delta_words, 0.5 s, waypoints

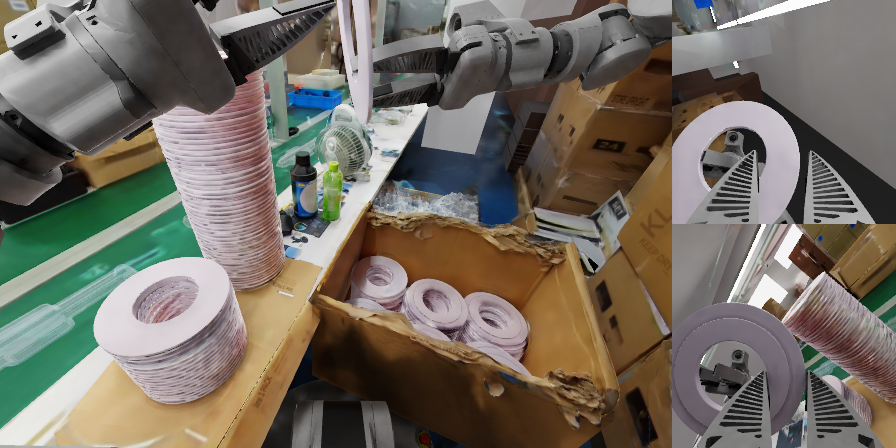R 36 63 413, -99 13 -9, 5 79 61, 51. L -21 -46 317, 76 -42 50, -10 -83 -54, 65. Base. Camera 543, 1 59 81, 100 -2 0

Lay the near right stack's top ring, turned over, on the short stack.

R tipaway 0 close 11 L right 7 up 1 away 2 open 11 B500500500
